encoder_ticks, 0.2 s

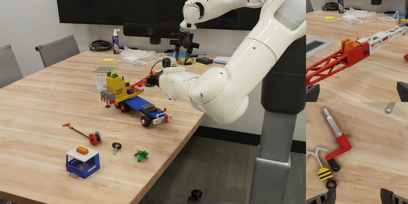R joints 5 -20 -20 -86 -8 -1 64, 457 -437 139, 19 -12 -97, 93 33 14, 35. L joints 55 -52 -22 -98 -45 5 -5, 446 -91 138, 47 -84 -26, -87 -49 0, 70. Camera 47 1043 529, 33 -86 -38, -93 -36 -1
2110,1824,1815,1064,1958,2035,2781,35,2671,1456,1799,937,1531,2107,1995,70

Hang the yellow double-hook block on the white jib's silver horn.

2036,1852,1828,1057,1819,1951,2718,36,2671,1456,1799,937,1531,2107,1995,70
